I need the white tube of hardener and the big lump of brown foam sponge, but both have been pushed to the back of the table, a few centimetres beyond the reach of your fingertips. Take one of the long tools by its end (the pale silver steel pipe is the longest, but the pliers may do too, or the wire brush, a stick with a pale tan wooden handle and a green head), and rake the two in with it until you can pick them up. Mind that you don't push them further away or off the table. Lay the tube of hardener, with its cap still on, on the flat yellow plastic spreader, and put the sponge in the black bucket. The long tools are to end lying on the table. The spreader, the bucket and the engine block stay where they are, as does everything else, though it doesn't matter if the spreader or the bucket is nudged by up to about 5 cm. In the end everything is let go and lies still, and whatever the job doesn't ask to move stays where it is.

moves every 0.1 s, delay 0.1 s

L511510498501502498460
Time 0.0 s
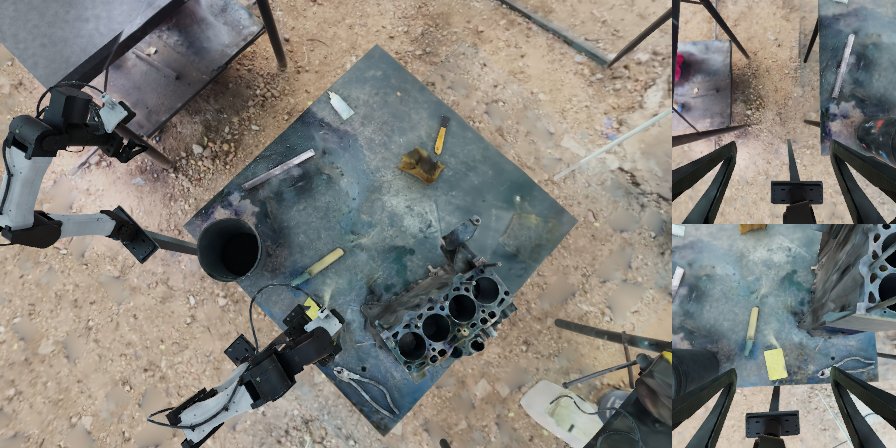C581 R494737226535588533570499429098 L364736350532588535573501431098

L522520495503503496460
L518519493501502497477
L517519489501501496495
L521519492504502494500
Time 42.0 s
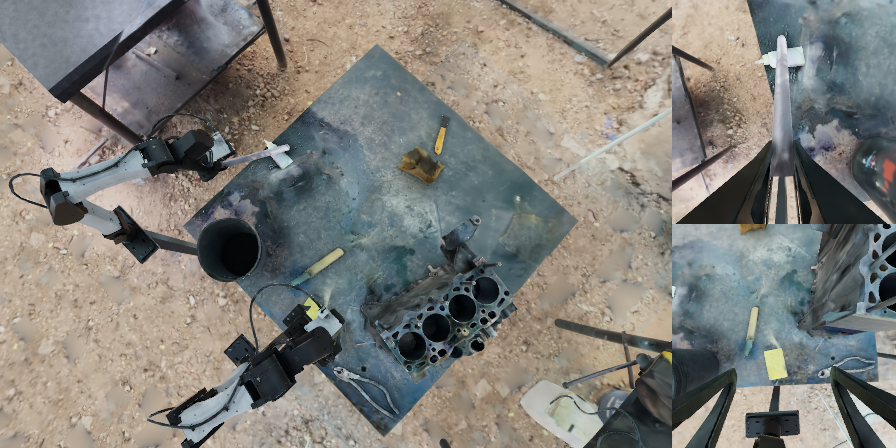C581 R494737226535588533570499429098 L414775342536591522552500415022

L486504483498501503490
L489504487498500503490
L489504489498500503490
L489504489498500503490
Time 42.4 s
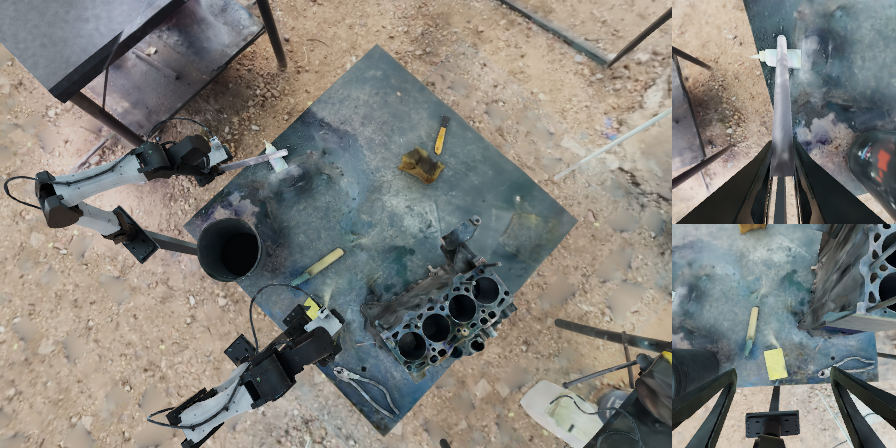C581 R494737226535588533570499429098 L412775339536591521552500414022

L489504487498500503490
L489504488498500503490
L490504489498500503490
L489504489499500503490
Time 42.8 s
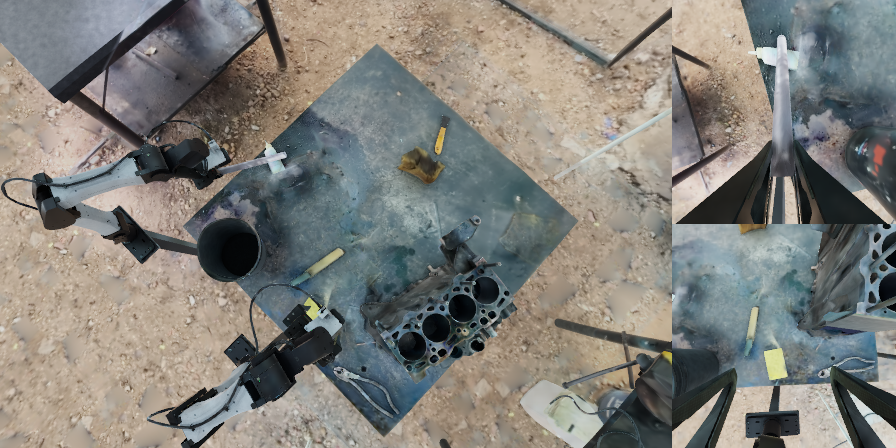C581 R494737226535588533570499429098 L411775337536591521551499414022

L490504491499500503490
L491504493499500503490
L493505495498500503490
L493505495498500503490
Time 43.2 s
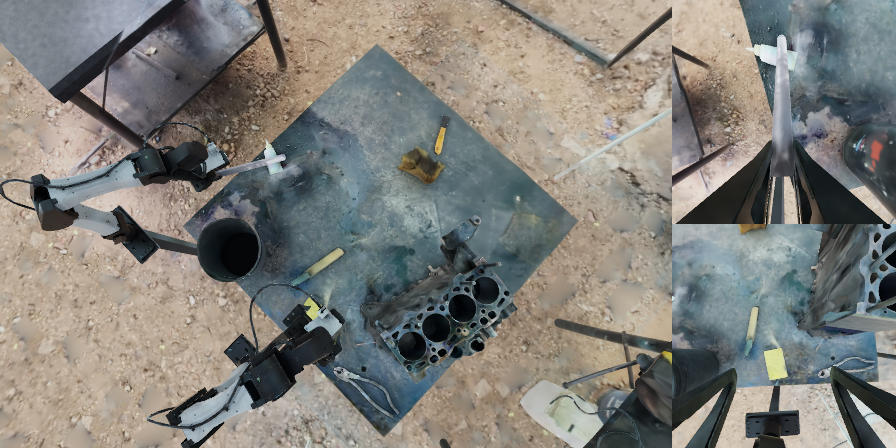C581 R494737226535588533570499429098 L410775335536591520551499414022

L493504496498500503490
L493504496499500503490
L495505497
L496505498
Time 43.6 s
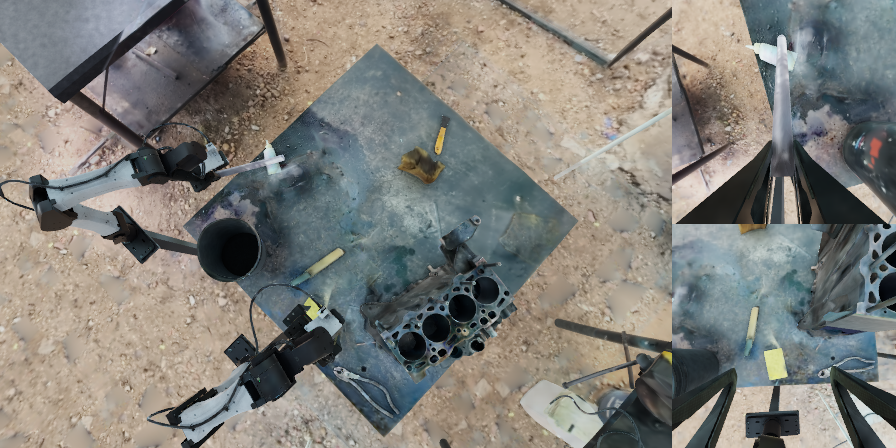C581 R494737226535588533570499429098 L409775334535591520551499414022

L497505499
L498505499
L499504499
L499504499
L499504500
L499504500
L499504500
L499504500
L499503500
L499503500
L500503500
L500502500
L500502500
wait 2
L505495503502500496490
L509489505505500491490
L512492506507504486490
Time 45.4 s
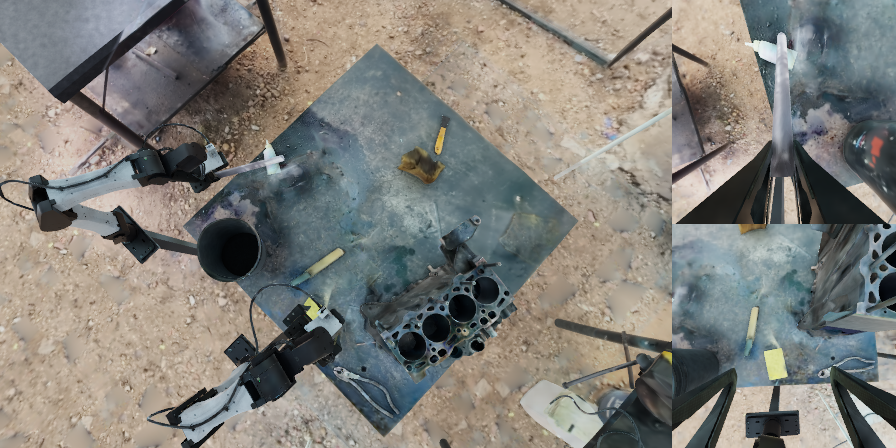C581 R494737226535588533570499429098 L409776334536591521551499414022

L514490506510507481490
L513490504511512478490
L514486502511515476490
L515483502510517475490
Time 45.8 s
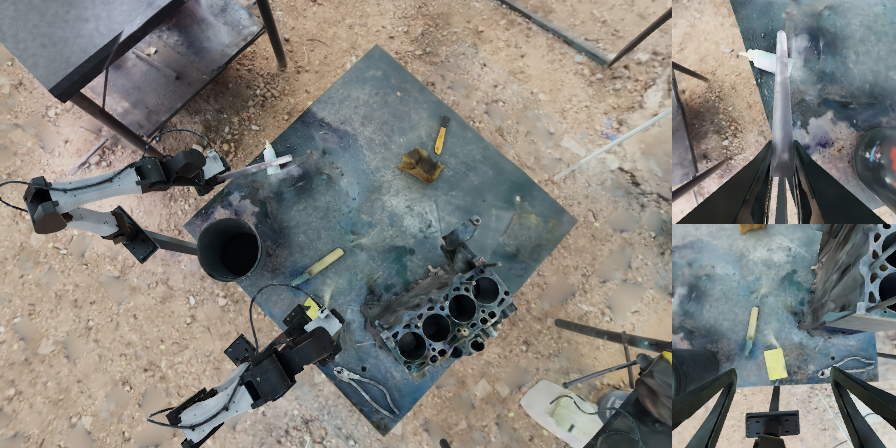C581 R494737226535588533570499429098 L411784334547585523545499411022

L517479503511519474490
L518478502510521475490
L519478500509524476490
L521477499508526479490
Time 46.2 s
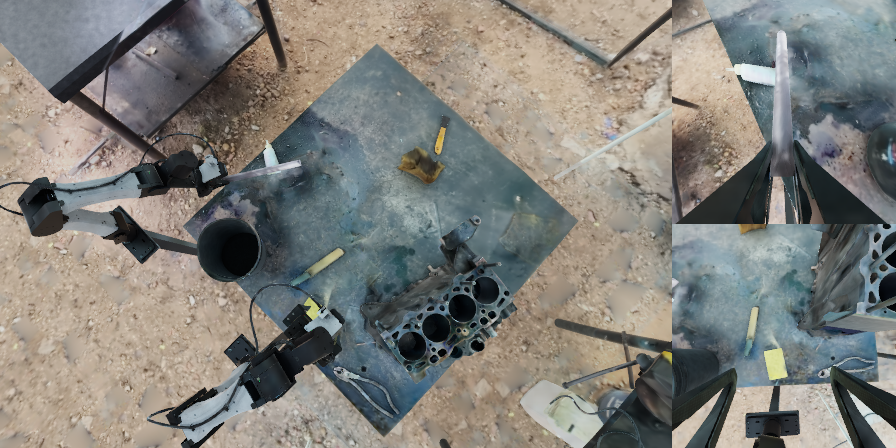C581 R494737226535588533570499429098 L413790335567572518529497404022

L523479498507528481490
L524483496505530484490
L523485495504531485490
L525481496504532484490
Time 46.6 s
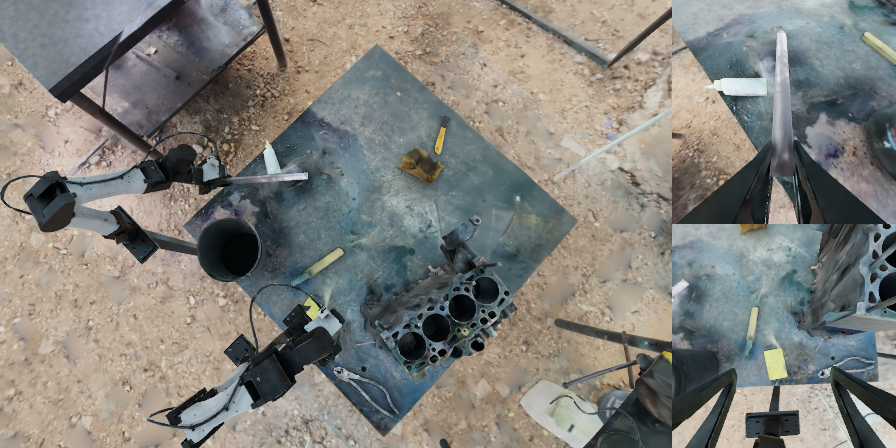C581 R494737226535588533570499429098 L415794334573568503509494401022

L530472500505533481490
L533466503506533479490
L532467503506533479490
L530470502506533478490
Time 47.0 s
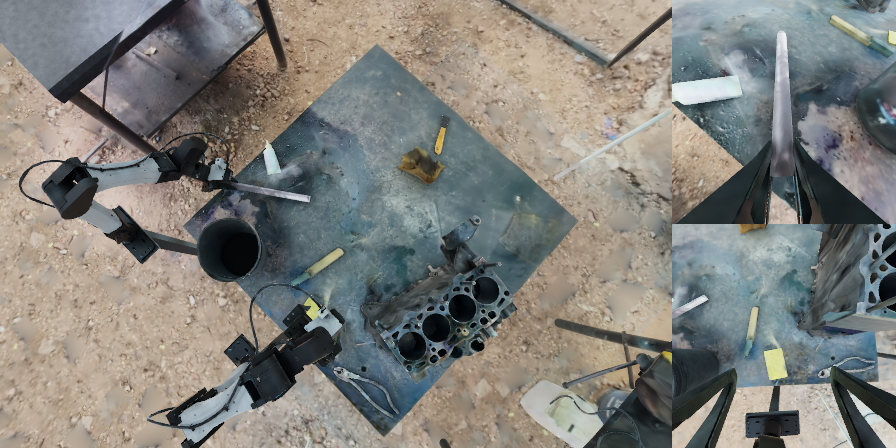C581 R494737226535588533570499429098 L418801332571566477480488403022

L530472503506533477490
L528477504506532478490
L528483505506531478490
L524488506507525479490
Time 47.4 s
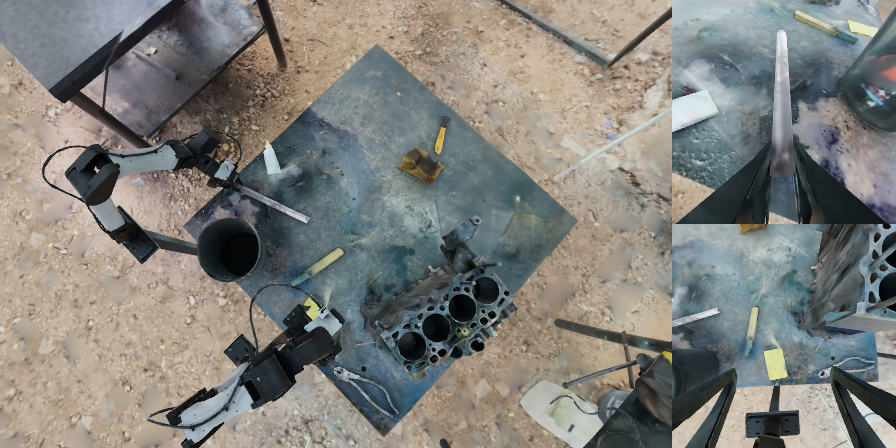C581 R494737226535588533570499429098 L421804331565562457456485411022

L521492508508518480490
L516492508507512483490
L515492509506509486490
L514493510505507489490
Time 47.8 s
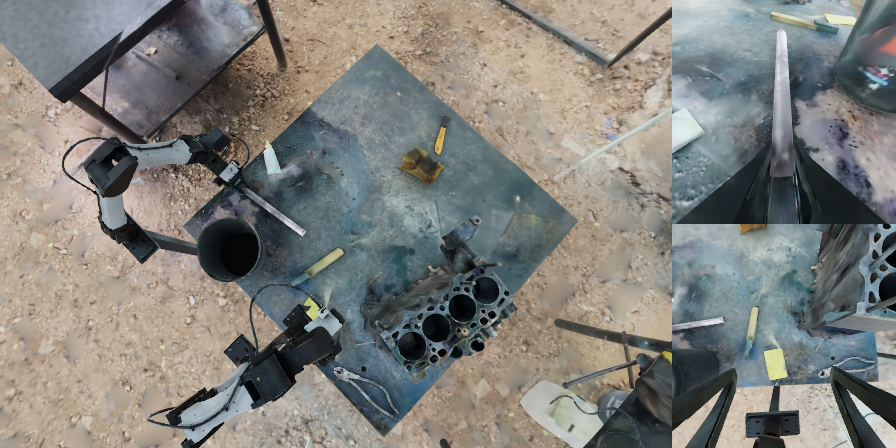C581 R494737226535588533570499429098 L424808330562558447440491420022

L513491511505505490490
L512491511505503491490
L511493511505502492490
L511495512505501492490
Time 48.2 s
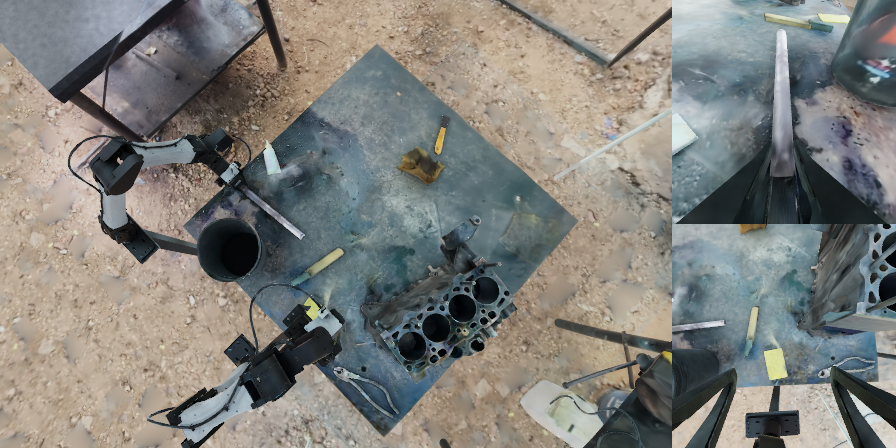C581 R494737226535588533570499429098 L425810330561556444437492423022

L510497511505501493490
L510500511504501493490
L509500510504501494490
L508500510503501495490
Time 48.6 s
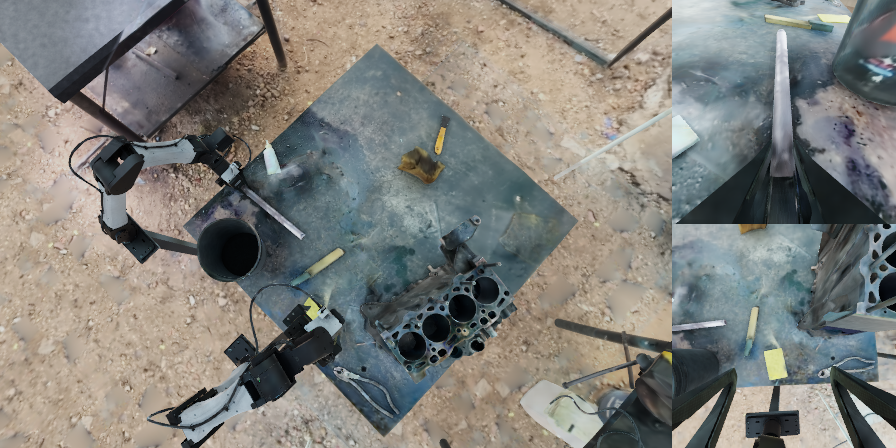C581 R494737226535588533570499429098 L425810330562555444436494423022

L507500510504500495490
L508500510504500495490
L507500510503500496490
L506500509503500497490
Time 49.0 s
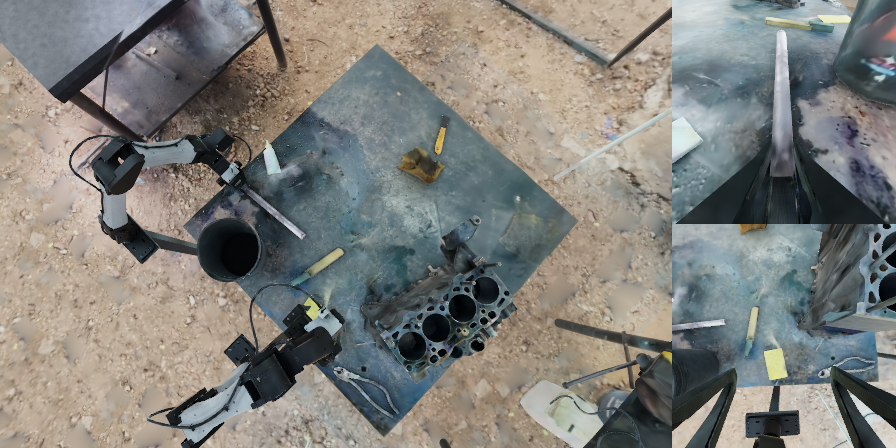C581 R494737226535588533570499429098 L426810330563555445436496423022

L505500508503500497490
L505500508503500497490
L505500508503500497490
L505500508503500497540
L505500508503500497540
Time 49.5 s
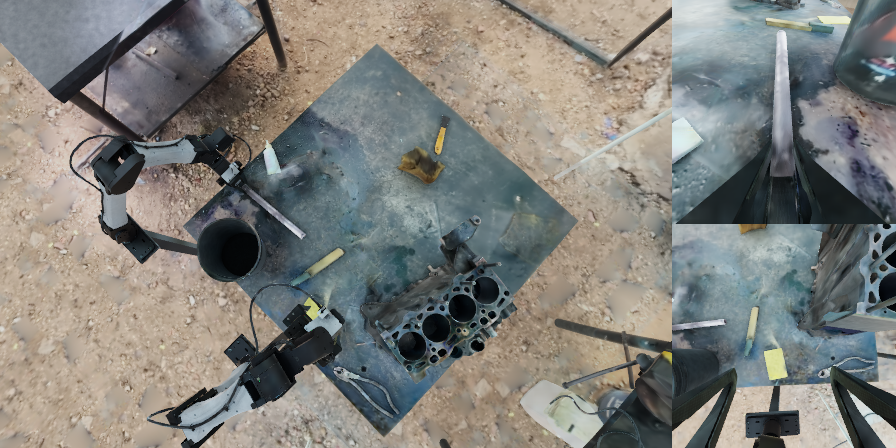C581 R494737226535588533570499429098 L426811330563555445436496423038

L506497508503500497526
L505497508503500498505
L504497508503499499500
L503496506
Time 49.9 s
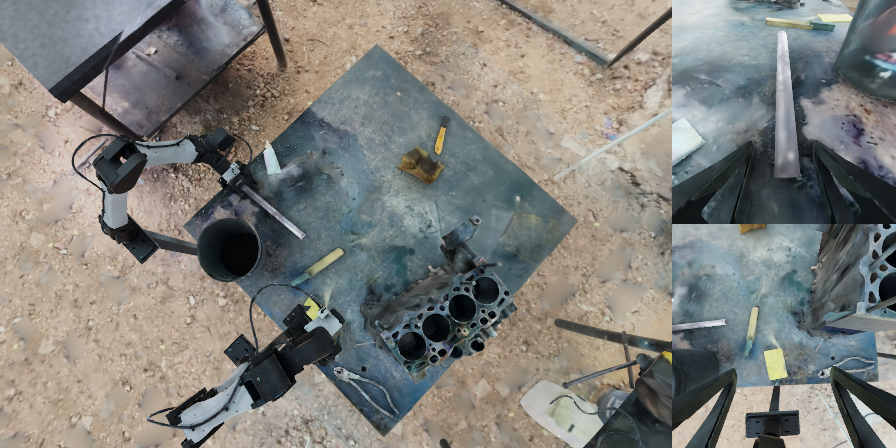C581 R494737226535588533570499429098 L427811331563554445435498424064

L502496505
L502496504
L498483502499499501500
L494469499498499503500
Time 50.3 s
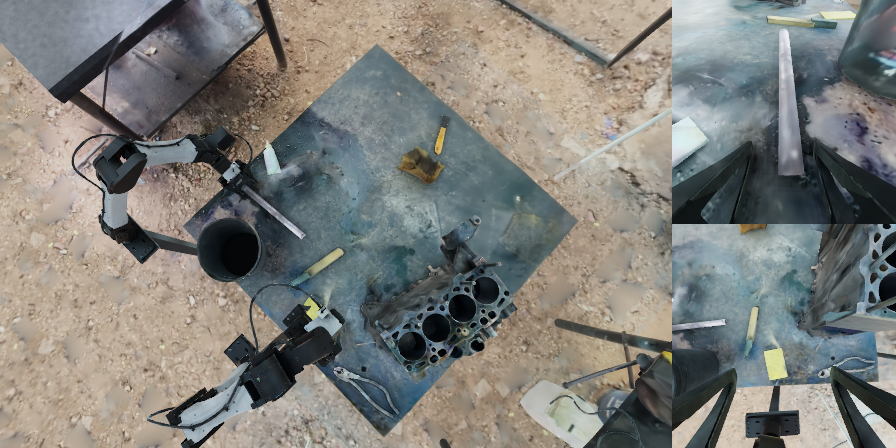C581 R494737226535588533570499429098 L427811332563555446436498423064

L497459503498493502500
L505450508501487499500
L508454509500481500515
L504467504495477504515
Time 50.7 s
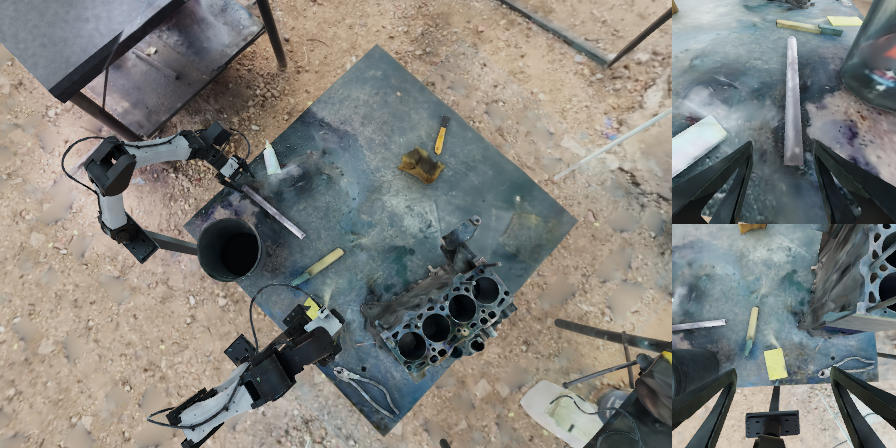C581 R494737226535588533570499429098 L427803335566557452442498418068

L501482501491475507507
L501488499490474508500
L502489498490474508500
L504487497491474507500
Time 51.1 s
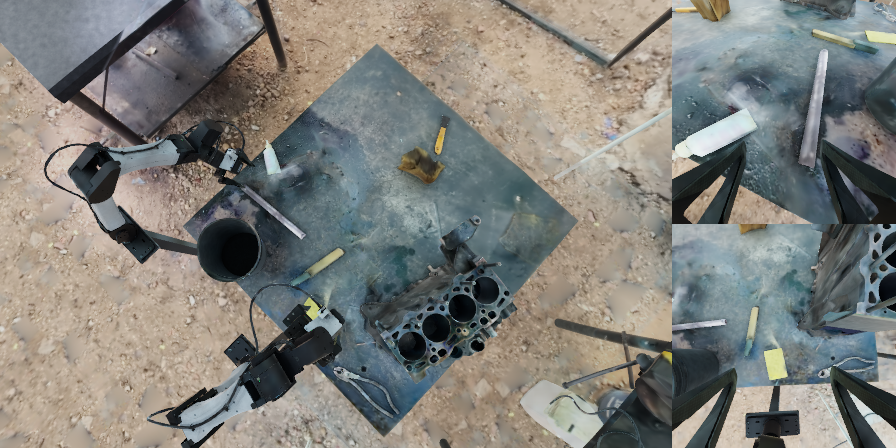C581 R494737226535588533570499429098 L429798340575559470465496406079

L504488498492474506500
L504490500493474506500
L503491501494473505500
L503491502494473505500
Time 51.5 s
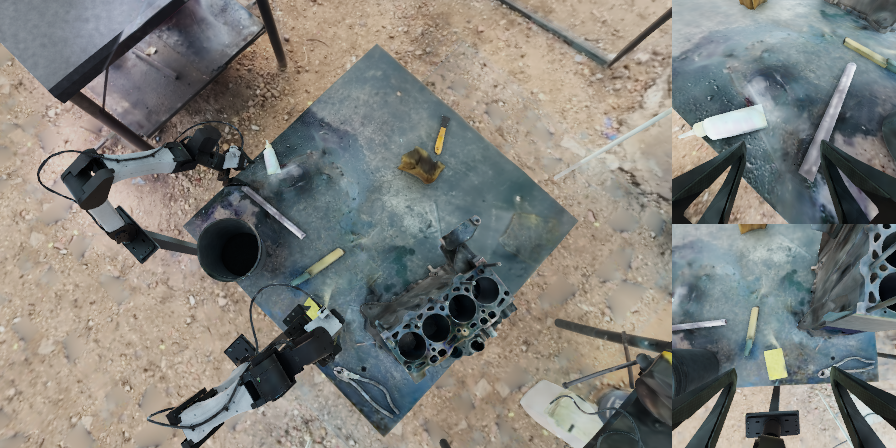C581 R494737226535588533570499429098 L431797342577563487491491401079

L503491502495473505500
L504490503496473504500
L504489504496473503500
L503488506497472502500
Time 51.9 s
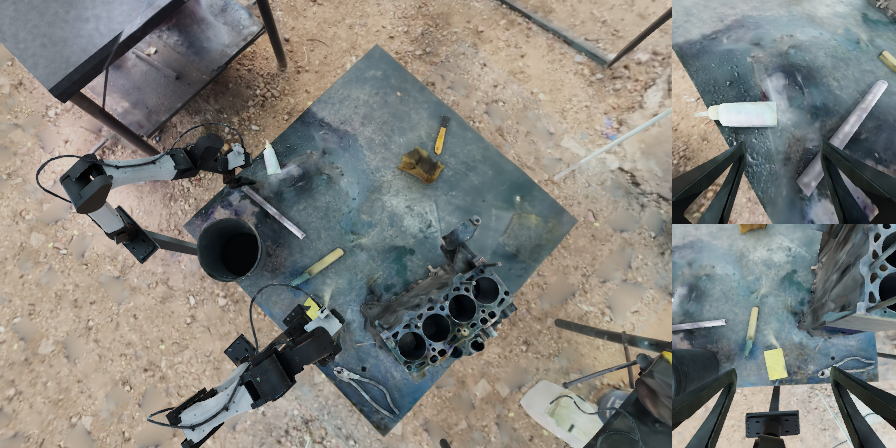C581 R494737226535588533570499429098 L433797344572569507521487403079

L504485507498472502500
L506482508498472501500
L508479509499472501500
L510479511499472500500
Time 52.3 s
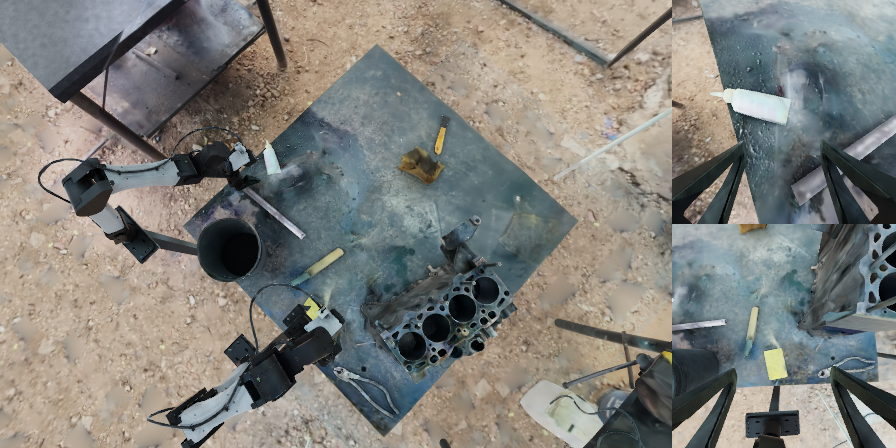C581 R494737226535588533570499429098 L434798346565573521544487411079

L509483510499472500500
L508489510499472501500
L506496509498472503500
L506497509498472503500
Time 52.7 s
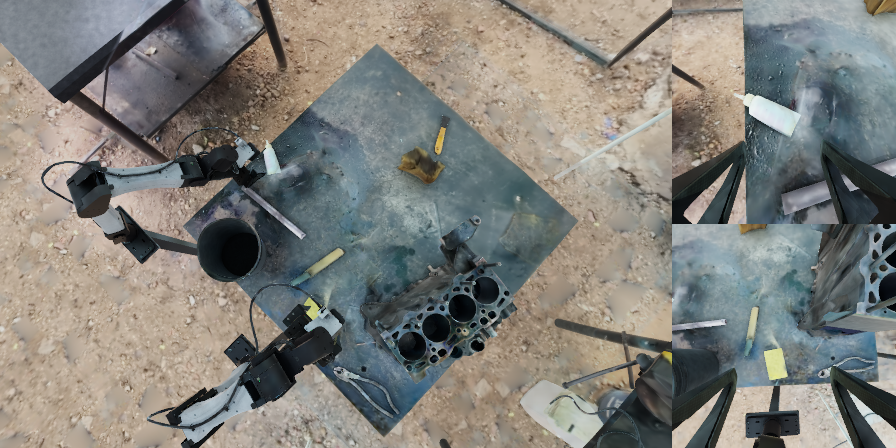C581 R494737226535588533570499429098 L436794349554576536566488426079

L507495510499471502500
L508494510500471501500
L508495510501472500500
L508496510501472500500
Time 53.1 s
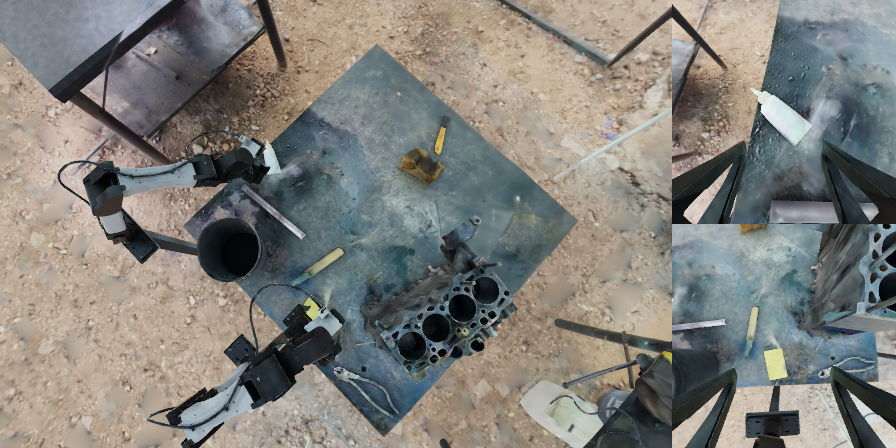C581 R494737226535588533570499429098 L438795352537580547584492446079

L508497510500472501500
L509498510501472500500
L510499509502474499500
L509499507502477499500
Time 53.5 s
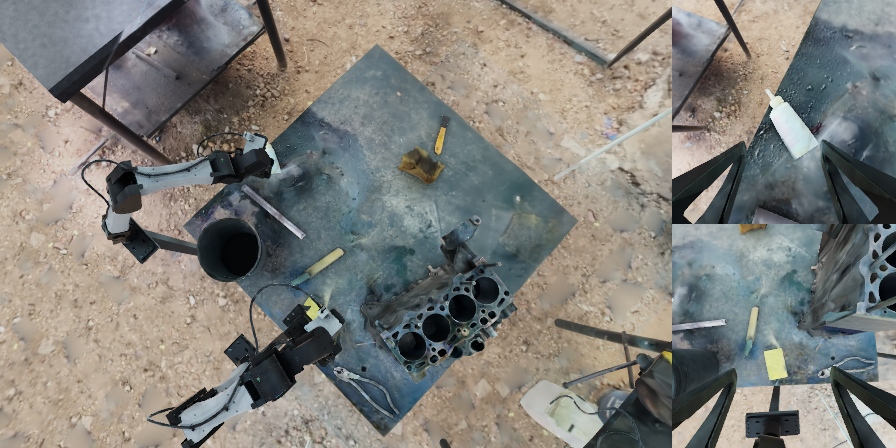C581 R494737226535588533570499429098 L440796356518582554596498471079

L508499505502481498500
L507498503502486497500
L506498502502488498500
L506499501501488500500
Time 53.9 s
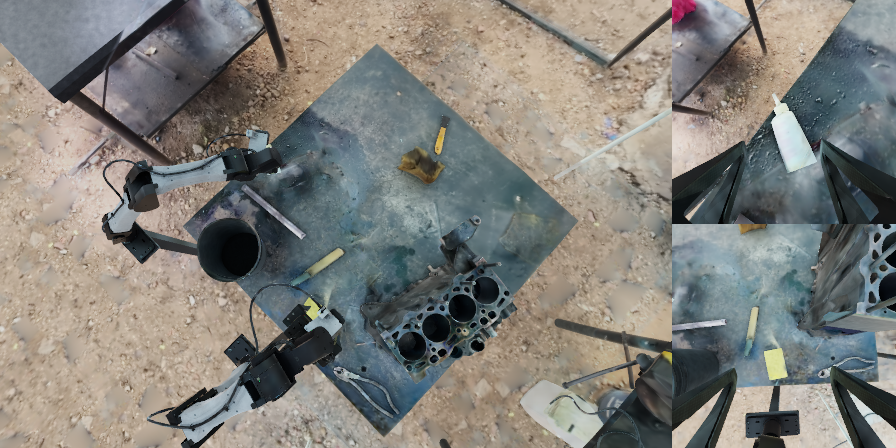C581 R494737226535588533570499429098 L441798359507583556599499489079

L506500501502489500500
L506501500502491499500
L504500499502492499500
L504498498502495499500
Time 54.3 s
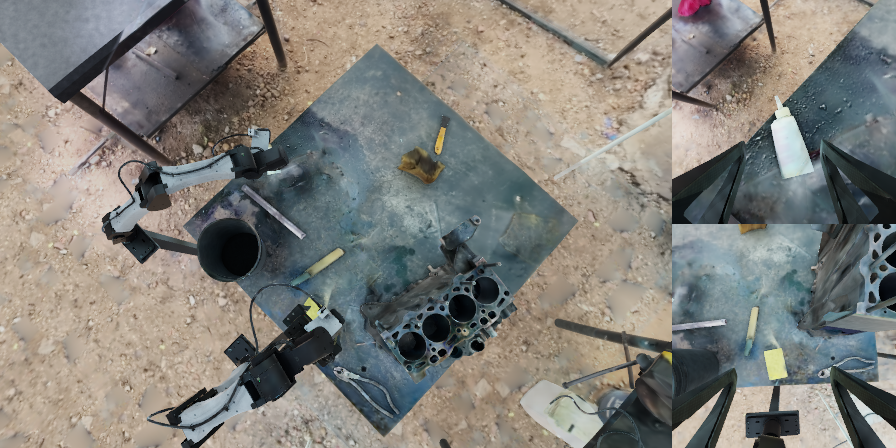C581 R494737226535588533570499429098 L442799361499583556600501500079

L503497497502497499500
L502498496
L502498495
L501499495
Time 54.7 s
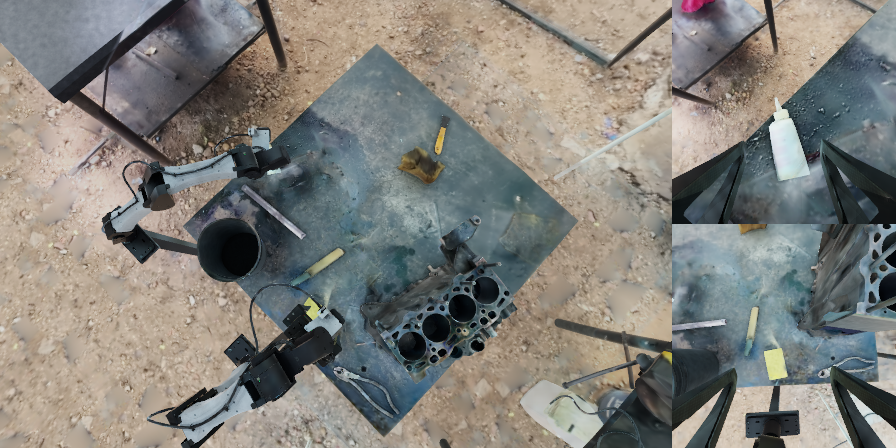C581 R494737226535588533570499429098 L443798361499583556600499503079

L501499495
L501499496
hold
hold
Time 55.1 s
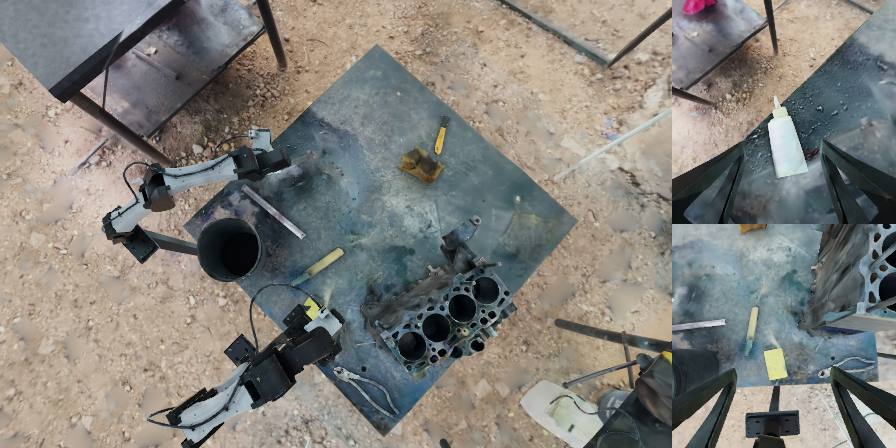C581 R494737226535588533570499429098 L443798360499582557600499503079

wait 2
L500505502
L500509503
L499517504
L498523506
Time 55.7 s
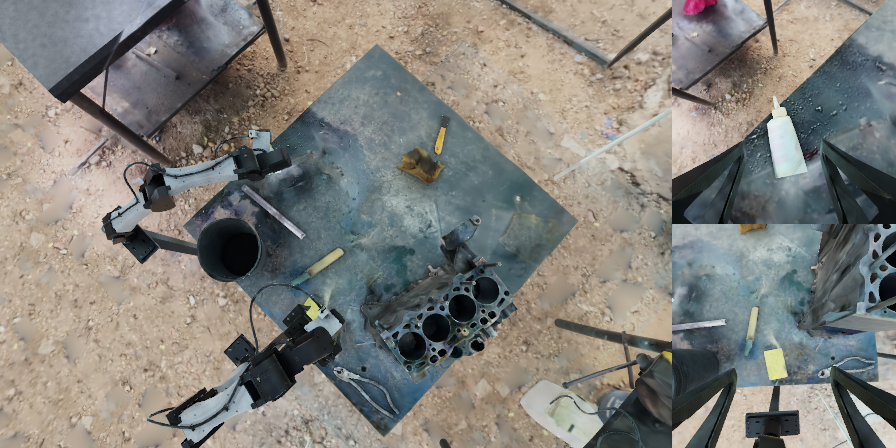C581 R494737226535588533570499429098 L445798361501581558600497503079

L494525504499500503500
L492526503498500504500
L493522504498500504500
L493520505499500503500
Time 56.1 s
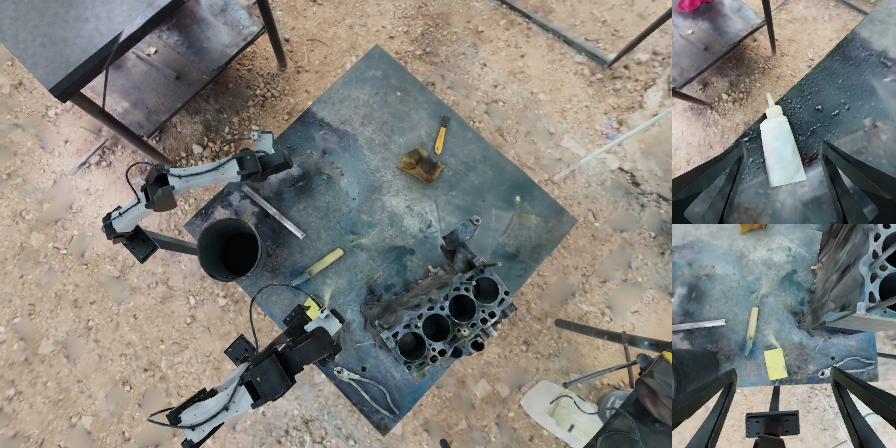C581 R494737226535588533570499429098 L445803361500581558600498503079

L493519506
L492516506499500503500
L491516506499500503500
L492517506499500503500
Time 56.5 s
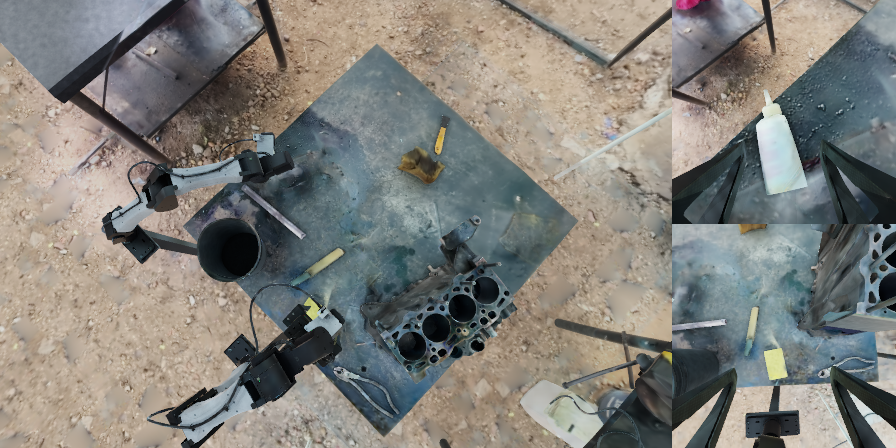C581 R494737226535588533570499429098 L446806361501581558600497503079

L491517506498500504500
L491514505498500504500
L492511505499500503500
L493507505
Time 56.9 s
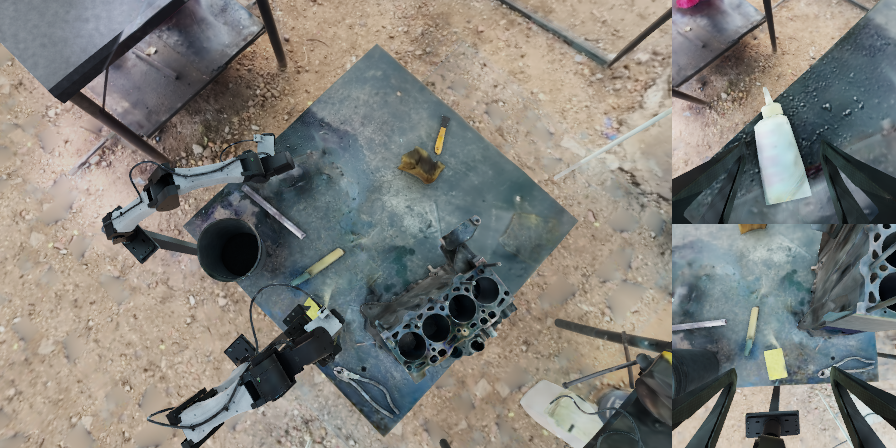C581 R494737226535588533570499429098 L445809362500581558600498503079

L493506504
L493506504
L492507504
L494505504
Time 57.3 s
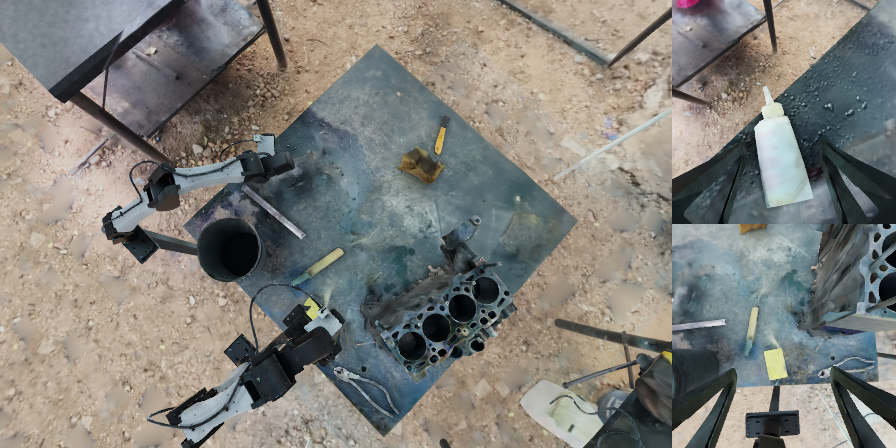C581 R494737226535588533570499429098 L444810362499582558600499503079

L496502503
hold
hold
L501498499
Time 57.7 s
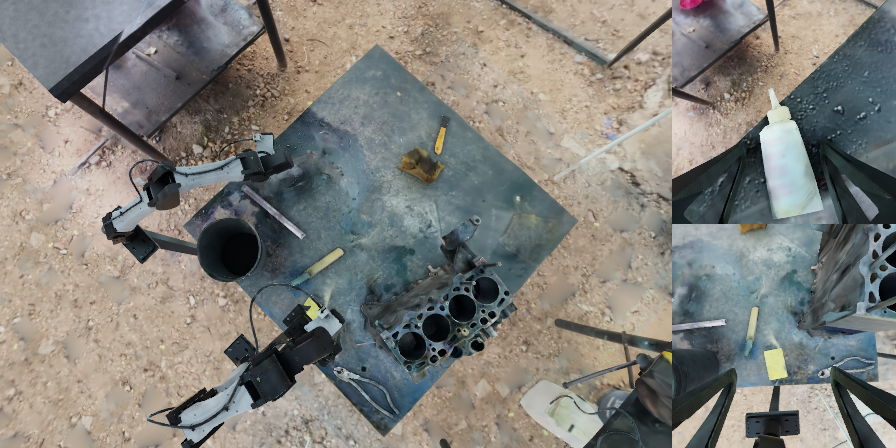C581 R494737226535588533570499429098 L443811363498582558600500503079

L501498499
L501498499
L501498499
L501498499
L501498499
L501498499
L501498499
L501498499
L501498499
L501498499
L501498500
L501498500
L501498500
L501498500
L501498500500500500495
L501498500500500500495
L501497500500500499490
L501497500500500499490
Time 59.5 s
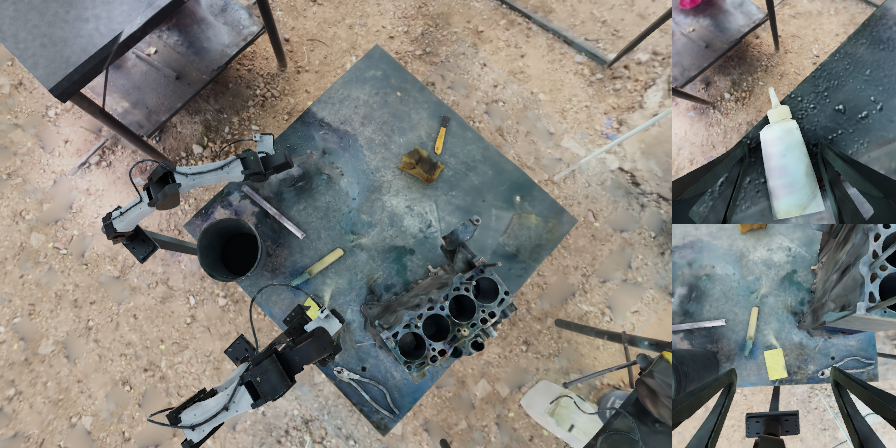C581 R494737226535588533570499429098 L443811363498582557600501503073

L501498500500500500490
L501498500500500500490
L501497500500500500490
L501497501500500499490
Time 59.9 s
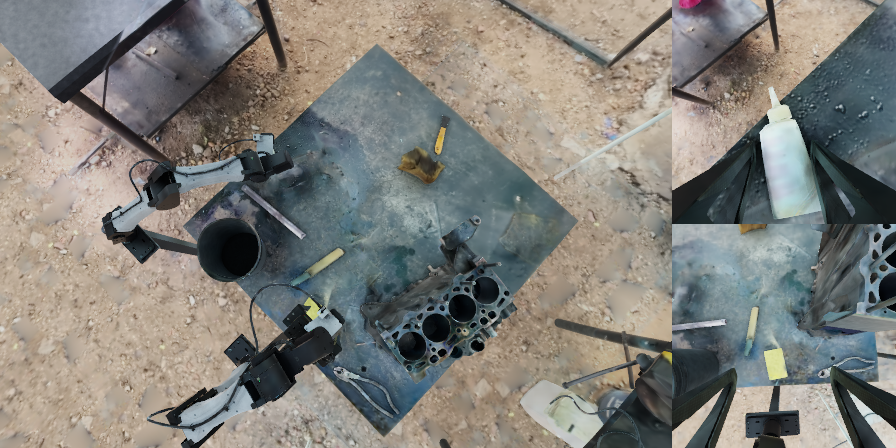C581 R494737226535588533570499429098 L443811363498582557600501503055

L502497501500500499490
L501498500500500500490
L501498501500500500490
L501499501501500499490
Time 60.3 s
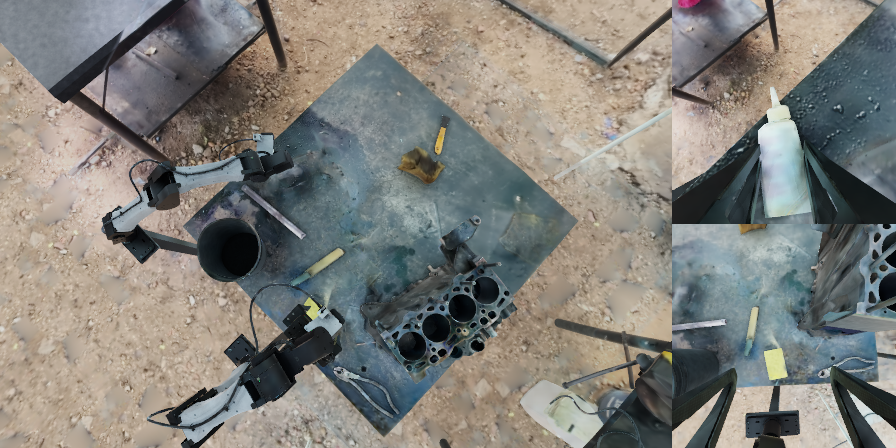C581 R494737226535588533570499429098 L443811363498582557600500503042

L500500501501500500490
L499501501500500500493
L499501500500500500495
L499501500500500500495
